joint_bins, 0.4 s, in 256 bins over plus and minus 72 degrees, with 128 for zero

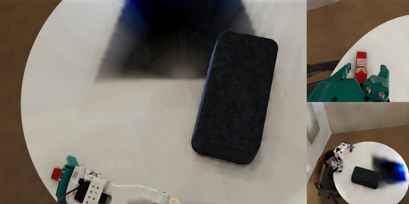R joints -72 -9 40 26 -80, 82 229 53, 17 51 -84, 98 -21 7, 53. Camera 1 1 775, 31 7 -95, 1 -100 -7

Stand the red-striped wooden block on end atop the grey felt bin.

129 136 130 118 130 116
